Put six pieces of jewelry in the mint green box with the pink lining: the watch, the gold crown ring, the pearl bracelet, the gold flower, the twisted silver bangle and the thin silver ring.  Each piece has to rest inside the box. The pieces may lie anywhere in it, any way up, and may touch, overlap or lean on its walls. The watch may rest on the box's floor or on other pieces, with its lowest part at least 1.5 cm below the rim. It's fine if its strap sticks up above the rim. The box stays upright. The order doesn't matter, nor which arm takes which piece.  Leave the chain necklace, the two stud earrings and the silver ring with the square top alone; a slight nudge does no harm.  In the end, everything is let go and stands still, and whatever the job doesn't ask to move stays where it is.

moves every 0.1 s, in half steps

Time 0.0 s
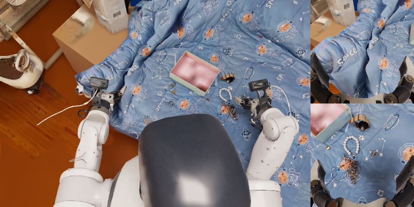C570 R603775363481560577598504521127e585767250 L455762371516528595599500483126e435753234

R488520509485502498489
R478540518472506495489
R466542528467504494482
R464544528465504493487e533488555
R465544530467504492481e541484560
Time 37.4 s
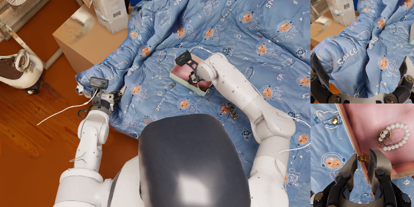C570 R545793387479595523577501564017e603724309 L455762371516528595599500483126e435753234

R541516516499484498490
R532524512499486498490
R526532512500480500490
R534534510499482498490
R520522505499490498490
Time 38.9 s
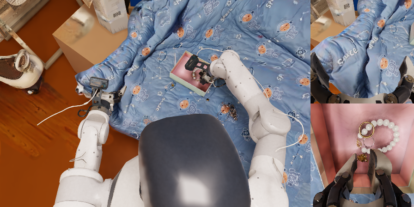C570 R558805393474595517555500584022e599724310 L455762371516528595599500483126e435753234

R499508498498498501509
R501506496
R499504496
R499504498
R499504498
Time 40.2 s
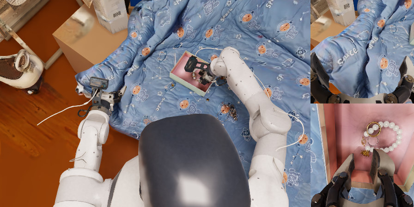C570 R557801391472595512541500591027e600722311 L455762371516528595599500483126e435753234

R511440495501464498500
R518450481503464497500
R523460469503464497500
R527478460501462496507
R526488456501462496507
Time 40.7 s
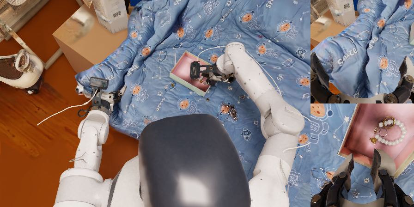C570 R560792384470595503508499600031e607713310 L455762371516528595599500483126e435753234

R535498451502462493508
R548502448502460491500
R553508449499462490506e503412503
R545508451499462490500
R535510451500464494507
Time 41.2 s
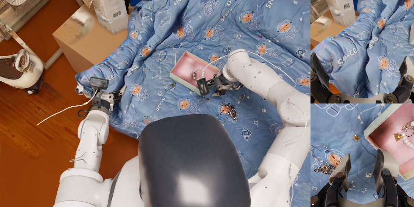C570 R569794371475597495473498596041e610693311 L455762371516528595599500483126e435753234

R528510451501464496505
R526512452499464498507
R522512451500464500500e508474492
R525512452499464498506e501466496
R532512450500462494500
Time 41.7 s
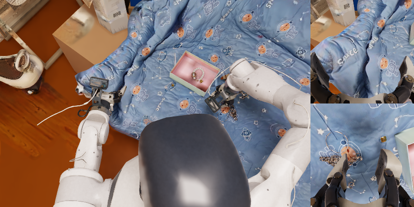C570 R576798359481597487441499581050e613688309 L455762371516528595599500483126e435753234

R516506473501478498500
R512506474500482500500
R514506474500478500500e486470504
R517508471499480498500e483466507
R516502483501486496500
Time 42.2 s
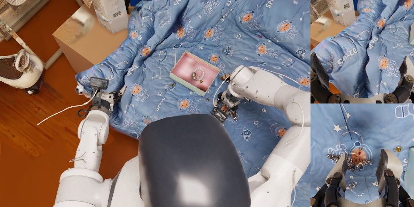C570 R580800352485598484427500569051e612684309 L455762371516528595599500483126e435753234

R510502485499488498508
R505502486500488500508
R505502488500490500505
R505502488500490500500e488484503
R508502490502490499500e488482503
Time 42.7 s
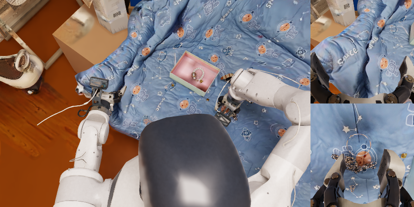C570 R581801348487598483421500561058e611682309 L455762371516528595599500483126e435753234

R509502487502490499500
R507502488500492500500
R502500493
hold
hold
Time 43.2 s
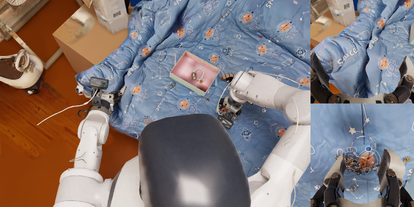C570 R583801346488598483418501558058e611681309 L455762371516528595599500483126e435753234

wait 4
R500514500
R500528500
R499536498
R498536501499498498500
R498528501
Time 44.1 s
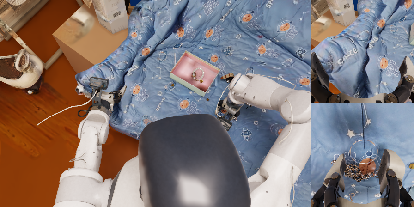C570 R583807346489598482418501557058e610684310 L455762371516528595599500483126e435753234

R498520501
R499514502
R499512502
R498508501500500500479
R498504501500500500479
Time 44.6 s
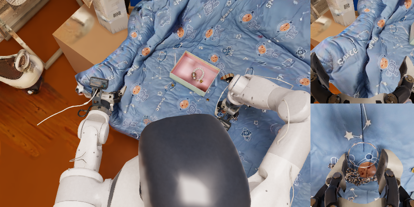C570 R583810347489598482418501557050e609686311 L455762371516528595599500483126e435753234

R500500500500500500486
R500500500500500500491
R500502500500500500491
R500502500500500500491
R500478500
R499456498
R501442502
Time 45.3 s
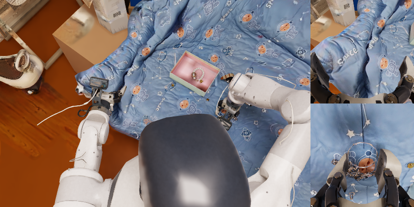C570 R582805346489598482418501557048e610683310 L455762371516528595599500483126e435753234

R501442502
R501466502
R501488502
hold
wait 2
R492492519500516500490
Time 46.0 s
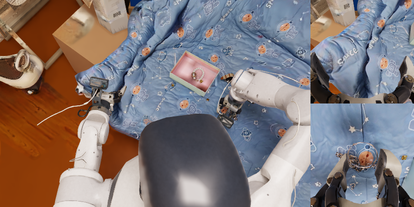C570 R582799347488598482419501559048e611679309 L455762371516528595599500483126e435753234

R483486538500532500490
R475484552502536499490
R472484551502536499490
R472484551502536499490e469498516
R474484550500536500490e462494520
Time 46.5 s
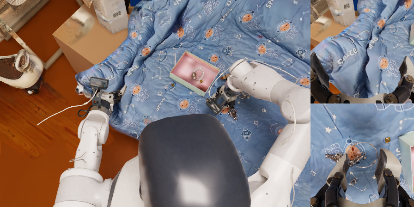C570 R575795358483598487444501583048e607680311 L455762371516528595599500483126e435753234

R481486553501536498490
R481490555501538498490
R474494550500536500490
R473494553502536499490e456502520
R475496552502536499490e449502520
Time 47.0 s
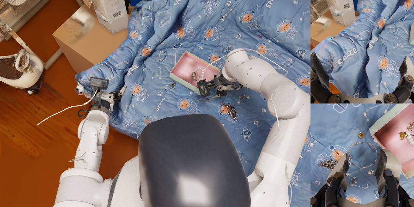C570 R569792371479598494476501597048e599682315 L455762371516528595599500483126e435753234

R483498552501534498490
R482502550501536498490
R478504549499536498490
R476506552499536498490
R476508552501536498490
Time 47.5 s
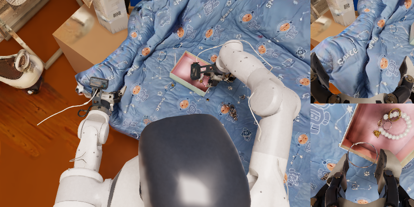C570 R563792385479598501511501599048e589686319 L455762371516528595599500483126e435753234

R480518549501536498490
R481528544500536500490
R487540530500534500490
R490542517502528499490
R492536508500522500490
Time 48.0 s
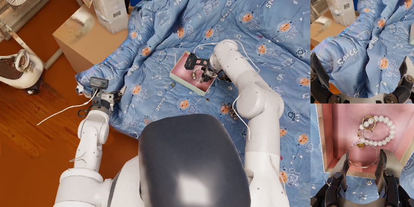C570 R560799393481598508540500592048e583697321 L455762371516528595599500483126e435753234

R492520502500512500490
R494516502500510500490e506520498
R494518500500512500490e508520498
R494520500499514502490
R495516497499510502490
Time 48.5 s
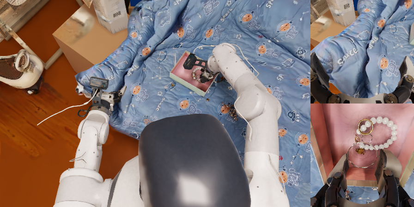C570 R559804393482598510549500587048e583701321 L455762371516528595599500483126e435753234

R498516501501510502490
R496514501500510500490
R498514499500508500490
R496510499500504500514
R495508497499500502512
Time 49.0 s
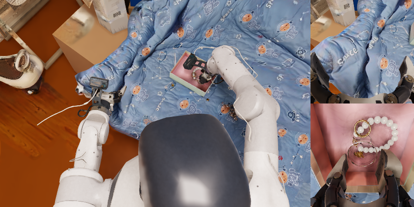C570 R559806394483598511554500584050e583703321 L455762371516528595599500483126e435753234

R496504499498500501508
R496502501
R494500500
R496502499
hold
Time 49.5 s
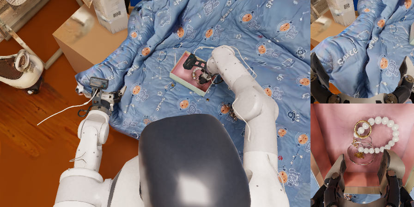C570 R559807394483598511555500584058e582703321 L455762371516528595599500483126e435753234

hold
hold
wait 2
R506470498
R510440499
R529430507
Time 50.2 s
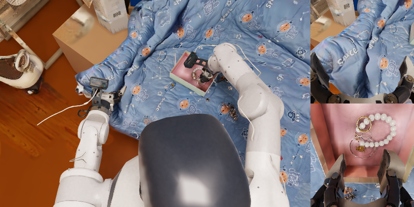C570 R560800393483598510554501584058e585698320 L455762371516528595599500483126e435753234

R541440508
R538466504502516499500
R528484503504532499500
R518494497504536499500e535486491
R516492500504536501500e535490491
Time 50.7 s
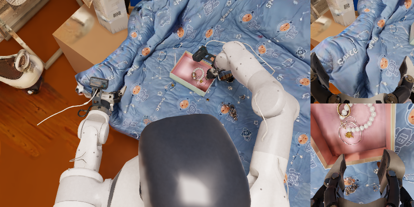C570 R568794394487598517572498570058e593691319 L455762371516528595599500483126e435753234

R511492501503538503500
R515494500502536501500
R516494500502536499500
R518494499502536499500
R517494502504536499495
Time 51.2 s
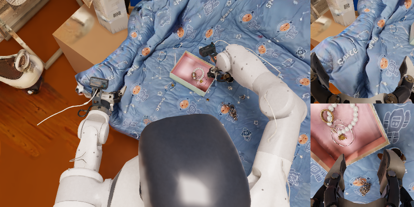C570 R572793394493597522591497541057e597689317 L455762371516528595599500483126e435753234

R517496502504536499495
R517496502504536501495e521506492
R517496502504536501500e521508492
R514498498502538501500
R512498499502536501500
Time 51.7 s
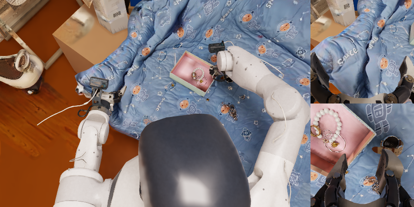C570 R576792395501597526599496511053e600689316 L455762371516528595599500483126e435753234

R516498500502536499500
R518500499502536499500
R517500502504536501500
R519498501504538499500
R516498498502536499495
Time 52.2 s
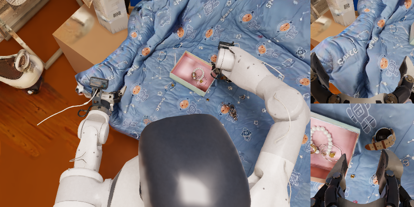C570 R581791395512596527596496474052e602691316 L455762371516528595599500483126e435753234

R516498500502536501495e510522497
R519498501504538501495e510524497
R517500502504538501500
R516500500502536499500
R519500501502536499500
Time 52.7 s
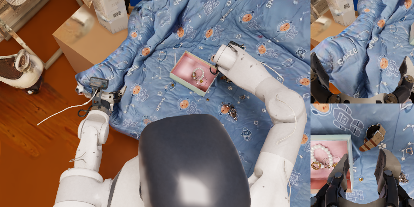C570 R586791395521595524582497443046e602695316 L455762371516528595599500483126e435753234

R519498501502538499500
R517498502502538501500
R531492506505534495500
R533492506504536493500
R528492503502534493500e459480511
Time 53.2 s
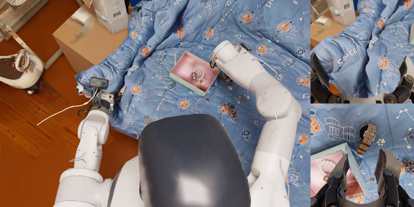C570 R588792394525595517559499420046e595693318 L455762371516528595599500483126e435753234

R526490505505530495500
R524492506505522495500
R519496503501522498493e473494507
R519496503501526498493
R524492506504522493500
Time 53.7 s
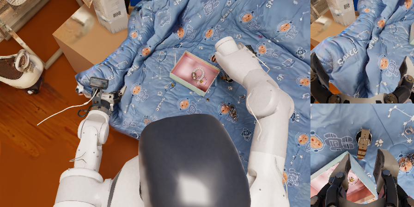C570 R592790395531594512536501407040e588691320 L455762371516528595599500483126e435753234

R515494502501510496500
R506500498
R506498500
R504498501
hold
R504498499
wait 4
R501518502
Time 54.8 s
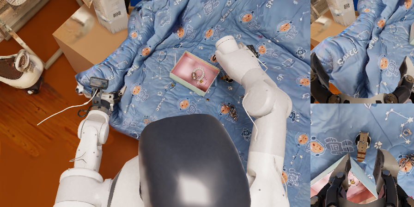C570 R594790395532594512534500406040e586692320 L455762371516528595599500483126e435753234

R501536502500498500500
R500548500
R500548500500496500500
R501532502
R498518501e480508503
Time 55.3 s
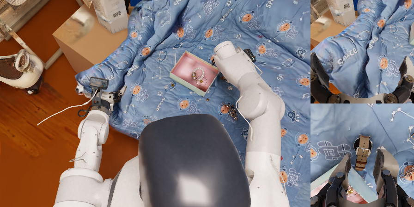C570 R593799395531594512535500406040e584699321 L455762371516528595599500483126e435753234

R499506502500500500467e482500503
R505500503501498496467
R502500501501500498479
R498500501500500500491
R498500501500500500491
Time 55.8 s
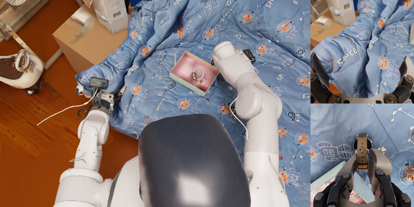C570 R594800395532594512535500407017e582698321 L455762371516528595599500483126e435753234

R498500501500500500491
R498482501
R498462501
R501436504
R502422501
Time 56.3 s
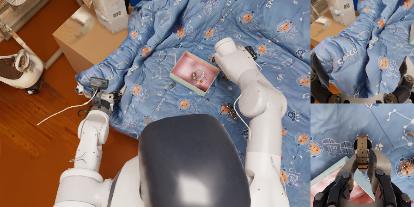C570 R594793395532594512536499407017e583693321 L455762371516528595599500483126e435753234

R501430502
R501442504e492448494
R500470500e489468497
R507486502
R504498499
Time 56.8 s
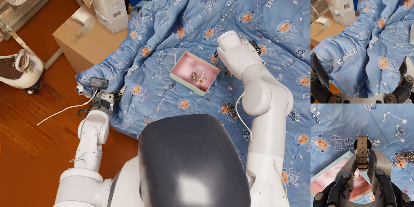C570 R594782395532594512536500407017e583683320 L455762371516528595599500483126e435753234

hold
hold
R474498505500488500490
R449498509500474500490
R429498513501468502490
R424498512501466502490
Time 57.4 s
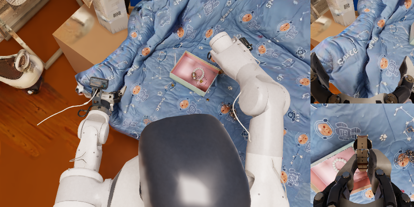C570 R584782398529594518552500414017e579682320 L455762371516528595599500483126e435753234

R452498506500480500490e465488499
R452500505500480500490e461490500
R447500512501470498490
R458502507500478500490
R456506505500480500490
